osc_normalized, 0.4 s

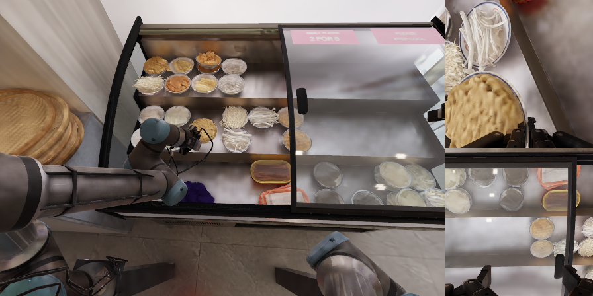R 373 -467 492, 47 2 -89, 0 100 2, 88. L 545 136 92, 42 -21 -88, -80 38 -47, 6. Camera 115 -20 798, 49 4 -87, 4 -100 -2

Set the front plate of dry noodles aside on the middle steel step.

[0.000, 0.000, 0.000, 0.000, 0.000, 0.000, -1.00, 0.034, -0.003, -0.135, 0.000, 0.000, 0.000, 1.00]
